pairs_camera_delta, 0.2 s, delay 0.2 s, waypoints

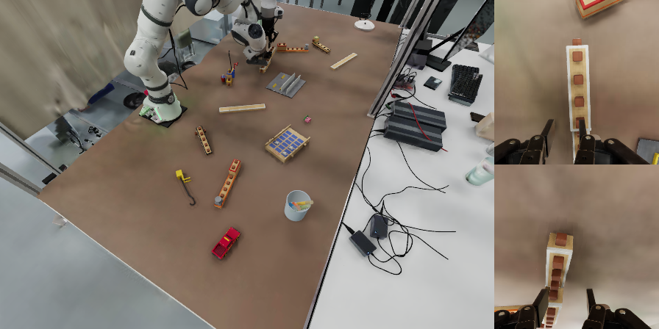R 90 -670 1412, 14 -8 99, -98 -14 13, 49. L 127 -767 1435, 2 56 83, 91 33 -25, 31. Camera 850, -1 -58 -82

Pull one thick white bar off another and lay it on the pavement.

R: position x=+20 y=-7 z=+18 rotation rx=+0.1 ry=+4.2 rz=+6.5 grip=+1 | L: position x=+8 y=+14 z=-11 rotation rx=-1.0 ry=-1.2 rz=-0.9 grip=-1
